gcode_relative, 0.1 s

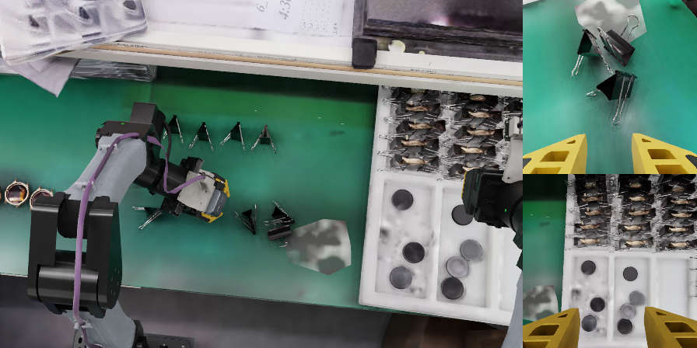R 277 -279 311, 50 -1 -87, 0 -100 1, 38. L 272 104 59, -15 -77 -62, -95 28 -12, 25. Camera 57 10 1046, 27 3 -96, 10 -100 0

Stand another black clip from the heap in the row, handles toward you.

T1 G91 G1 X0.0 Y0.0 Z0.0 A0.0 B0.0 C0.0 S38.4
T2 G91 G1 X0.0 Y0.0 Z0.0 A0.0 B0.0 C0.0 S26.3
